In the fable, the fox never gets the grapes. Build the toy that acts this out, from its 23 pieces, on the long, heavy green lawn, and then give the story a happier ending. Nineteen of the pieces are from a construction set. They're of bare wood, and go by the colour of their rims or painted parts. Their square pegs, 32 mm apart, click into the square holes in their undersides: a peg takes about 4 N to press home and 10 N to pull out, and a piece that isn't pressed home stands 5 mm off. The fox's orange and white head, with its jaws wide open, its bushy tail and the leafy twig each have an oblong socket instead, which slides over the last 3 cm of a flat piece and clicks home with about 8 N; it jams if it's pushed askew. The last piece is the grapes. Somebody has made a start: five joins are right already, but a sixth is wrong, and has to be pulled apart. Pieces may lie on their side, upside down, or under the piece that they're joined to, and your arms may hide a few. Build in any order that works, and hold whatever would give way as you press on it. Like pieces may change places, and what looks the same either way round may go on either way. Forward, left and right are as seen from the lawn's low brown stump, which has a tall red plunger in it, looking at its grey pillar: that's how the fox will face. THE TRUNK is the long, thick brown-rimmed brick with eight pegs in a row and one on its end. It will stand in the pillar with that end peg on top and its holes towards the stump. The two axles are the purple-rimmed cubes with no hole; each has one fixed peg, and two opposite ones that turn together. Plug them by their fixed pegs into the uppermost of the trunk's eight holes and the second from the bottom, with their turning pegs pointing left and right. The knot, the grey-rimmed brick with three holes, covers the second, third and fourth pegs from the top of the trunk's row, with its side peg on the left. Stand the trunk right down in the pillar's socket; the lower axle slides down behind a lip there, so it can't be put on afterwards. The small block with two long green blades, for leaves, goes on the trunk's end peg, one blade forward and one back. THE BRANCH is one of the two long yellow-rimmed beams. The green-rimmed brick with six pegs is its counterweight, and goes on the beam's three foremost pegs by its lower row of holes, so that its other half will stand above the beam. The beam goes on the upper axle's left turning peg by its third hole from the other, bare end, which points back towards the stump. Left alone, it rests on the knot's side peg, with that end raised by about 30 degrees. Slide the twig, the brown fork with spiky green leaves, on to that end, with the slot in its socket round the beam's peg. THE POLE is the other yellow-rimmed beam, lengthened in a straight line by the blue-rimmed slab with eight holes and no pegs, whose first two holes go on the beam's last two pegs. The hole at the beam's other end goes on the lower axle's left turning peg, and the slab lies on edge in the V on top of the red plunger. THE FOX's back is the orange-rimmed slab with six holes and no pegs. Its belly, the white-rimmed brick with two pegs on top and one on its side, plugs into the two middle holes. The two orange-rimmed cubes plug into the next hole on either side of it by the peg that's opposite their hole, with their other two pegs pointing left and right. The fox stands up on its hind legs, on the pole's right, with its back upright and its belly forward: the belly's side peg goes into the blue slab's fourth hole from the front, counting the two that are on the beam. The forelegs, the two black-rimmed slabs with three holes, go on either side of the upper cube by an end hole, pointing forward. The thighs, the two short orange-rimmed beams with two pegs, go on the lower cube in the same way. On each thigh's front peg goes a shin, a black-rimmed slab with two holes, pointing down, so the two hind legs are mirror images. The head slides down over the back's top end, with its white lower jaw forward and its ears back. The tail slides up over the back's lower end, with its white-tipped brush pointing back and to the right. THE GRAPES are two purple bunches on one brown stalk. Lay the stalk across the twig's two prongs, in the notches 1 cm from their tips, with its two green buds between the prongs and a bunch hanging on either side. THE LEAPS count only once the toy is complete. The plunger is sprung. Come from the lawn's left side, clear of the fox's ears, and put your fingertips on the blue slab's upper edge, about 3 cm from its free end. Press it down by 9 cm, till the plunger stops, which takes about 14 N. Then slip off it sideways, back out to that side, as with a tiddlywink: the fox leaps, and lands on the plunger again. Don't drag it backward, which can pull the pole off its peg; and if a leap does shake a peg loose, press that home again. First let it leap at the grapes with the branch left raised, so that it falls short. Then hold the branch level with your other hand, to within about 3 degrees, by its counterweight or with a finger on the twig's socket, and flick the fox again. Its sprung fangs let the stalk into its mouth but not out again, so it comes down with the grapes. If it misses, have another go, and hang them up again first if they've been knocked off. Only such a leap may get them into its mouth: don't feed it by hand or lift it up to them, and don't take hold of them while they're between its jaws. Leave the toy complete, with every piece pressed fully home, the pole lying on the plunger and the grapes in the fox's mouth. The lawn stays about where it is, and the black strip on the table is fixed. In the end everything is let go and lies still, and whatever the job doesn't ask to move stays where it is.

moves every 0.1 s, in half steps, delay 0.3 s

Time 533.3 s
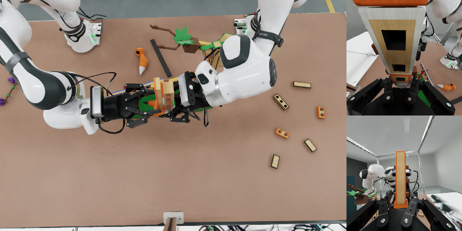C570 R491642315598483507509510401058e357623403 L486664318419558498490490599053e596613425

R500504500
R500504500
R500504500500498503460
R500504500499500502460
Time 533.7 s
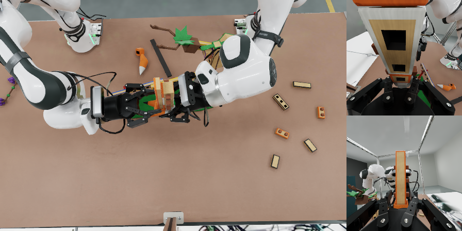C570 R491642315598484507509511401058e357623403 L486664318419558498490490599053e596613425

R502502501499500502460
R500500503499500502461
R499500502499500502469
R499500502499500502469
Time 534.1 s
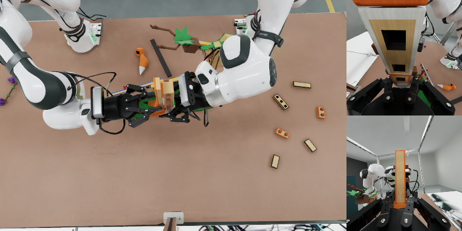C570 R491642315599485508509511401035e357623403 L486664318419558498490490599053e596613425

R499500502500500500469
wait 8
L500500500501500498515
L500500500501500498515
L500500500501500498515
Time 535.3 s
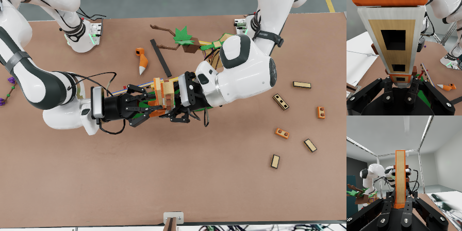C570 R491642315599485508509511401031e357623403 L486664317419558498490490599053e596613425

L500502500501500498508
R502498504 L500504503
R502496504 L500506503
R502496504 L502506501
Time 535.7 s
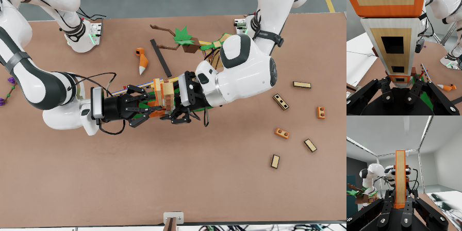C570 R491642315599485507509511401031e357623403 L486663317418558497490491599068e596613425

R500496503 L502506501
R500496503 L502506501
R500496503 L502506501
R500496503 L502506501
R500496503 L514498501
R500496503 L526490502
R499496502 L548474503
R499496502 L565460506
L582446511
L594440515
L590448520
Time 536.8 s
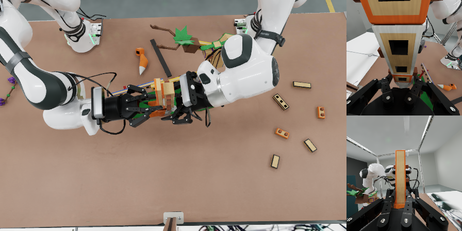C570 R491642315599485508509511401031e357623403 L488662316419558497490491599068e597613425

L582460524
L556482525
L535498526
L522508524
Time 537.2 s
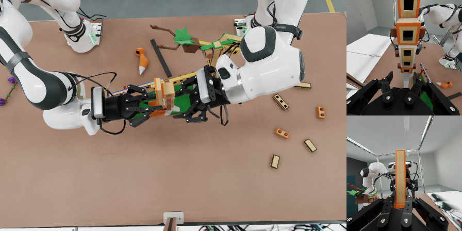C570 R491642315599485508509511401031e357623403 L499652315418557497490491599068e601610428

L518512523
L516512522
L516510522
L516508522
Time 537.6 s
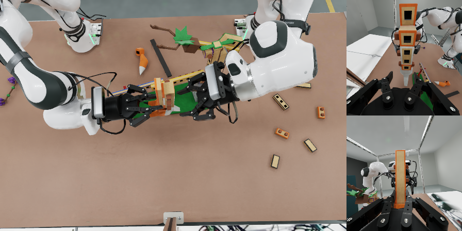C570 R491642315599485508509511401031e357623403 L502650315418557497490490599068e603608429

L516508522
L517506520
L517506520
L516506522
L517506520
L517506520
L517506520
L517506520
L517506520
L516506519
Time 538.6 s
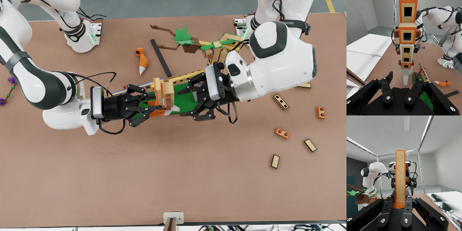C570 R491642315599485508509511401031e357623403 L502650316418557497490490599068e604608429

L514504515
L508502509
L506502505
L504504501
L503504500
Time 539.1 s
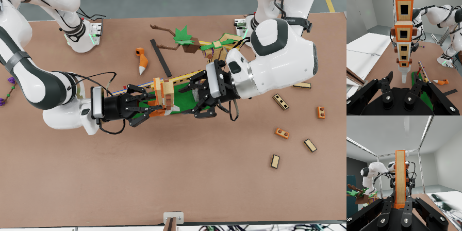C570 R491642315599485508509511401031e357623403 L504650318419558498490490599068e604607431

L503504500
L504502498
L504502498
L504502498
L504502498
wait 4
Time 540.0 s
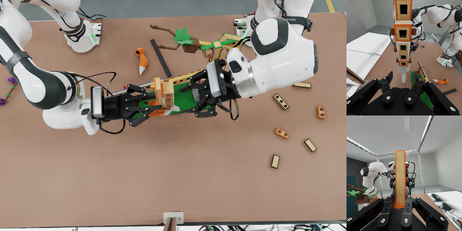C570 R491642315599485508509511401031e357623403 L504651318419558498490490599068e605607431

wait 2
L512486501500502503500
L528474503
L552452504502502507500
L571434505504504508500
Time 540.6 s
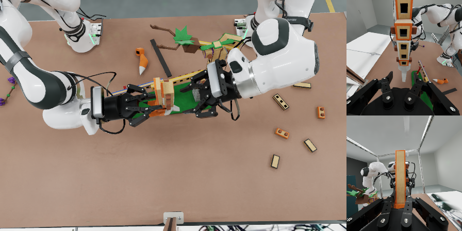C570 R491642315599485508509511401031e357623403 L505651318419559498490490599068e605606431

L592416507506506512500
L605404506506506515500
L602392506505504516500
L594384508506504519500
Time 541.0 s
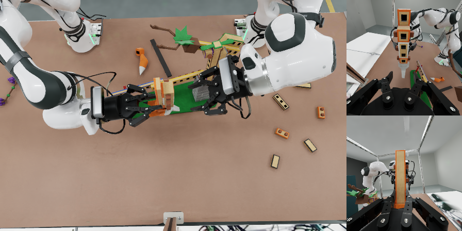C570 R491642315599485508509511401031e357623403 L513645319418558501492488599068e608605433

L536376529502498511500
L484372548500490503500
L443368567496486495500
L427370581494484488500
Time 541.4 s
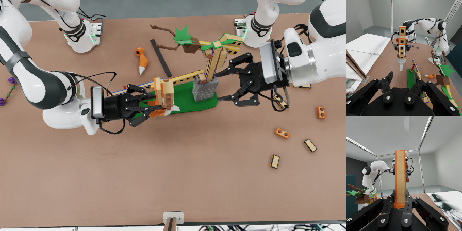C570 R491642315599485508509511401031e357623403 L531632322417555504495484599068e614602437

L426374579492482484500
L431378576491480486500
L432386574491480486500
L432390571492478484500
